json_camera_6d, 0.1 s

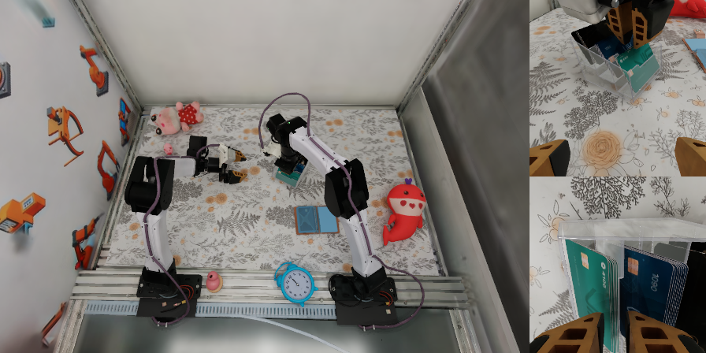R 93 -33 1022, 8 41 91, 51 -80 32, 13. L -79 -35 1030, 96 6 26, 8 86 -50, 66. Camera 946, -1 -48 -87
{"right": {"position": [0.093, -0.033, 1.022], "rotation": [-0.855, -0.437, 0.279, 0.511, -0.799, 0.317], "gripper": 0.013}, "left": {"position": [-0.079, -0.035, 1.030], "rotation": [0.250, -0.501, -0.829, 0.080, 0.863, -0.498], "gripper": 0.066}}

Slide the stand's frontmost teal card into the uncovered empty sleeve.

{"right": {"position": [0.094, -0.030, 1.030], "rotation": [-0.855, -0.430, 0.289, 0.510, -0.798, 0.321], "gripper": 0.014}, "left": {"position": [-0.078, -0.035, 1.030], "rotation": [0.250, -0.501, -0.829, 0.079, 0.864, -0.498], "gripper": 0.066}}
